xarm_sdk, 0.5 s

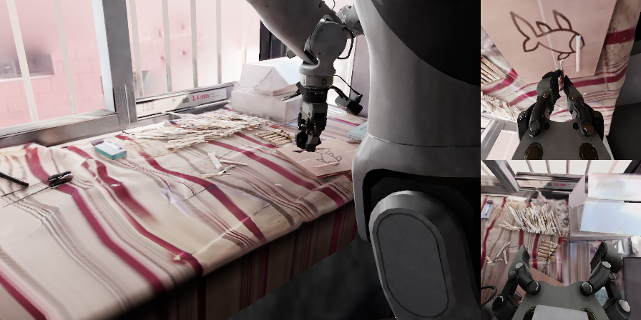R 459 -243 224, 82 13 -56, 14 -99 -3, 121. L 265 -76 51, 0 1 -100, -91 41 0, 4. Camera -286 621 397, 69 -60 -40, -65 -76 1
right.set_servo_cartesian([459.2, -242.7, 224.3, -177.1, -56.2, 5.4])
right.set_gripper_position(850)
left.set_servo_cartesian([265.3, -76.0, 50.6, -179.9, 0.4, -114.0])
left.set_gripper_position(27)

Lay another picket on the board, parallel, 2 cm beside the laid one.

left.set_servo_cartesian([246.1, -98.0, 36.9, -179.8, -0.1, -104.6])
left.set_gripper_position(0)
